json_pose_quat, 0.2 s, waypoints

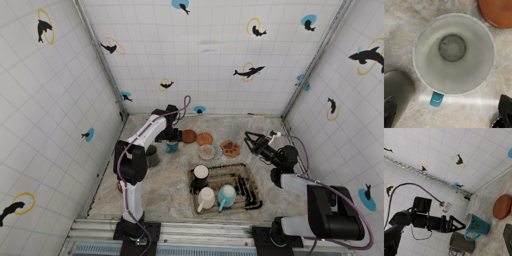R 363 -188 249, 70 71 9, 34 -22 -91, 96. L 416 199 132, 20 3 -98, 7 -100 -2, 95. Camera -124 46 864, 66 3 -75, 4 -100 -1
{"right": {"position": [0.363, -0.188, 0.249], "rotation": [0.612, -0.664, 0.124, -0.411], "gripper": 0.096}, "left": {"position": [0.416, 0.199, 0.132], "rotation": [0.014, -0.994, -0.034, -0.103], "gripper": 0.095}}

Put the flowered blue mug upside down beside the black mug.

{"right": {"position": [0.363, -0.189, 0.250], "rotation": [0.616, -0.663, 0.123, -0.407]}, "left": {"position": [0.437, 0.194, 0.123], "rotation": [0.005, -0.992, -0.031, -0.118], "gripper": 0.096}}
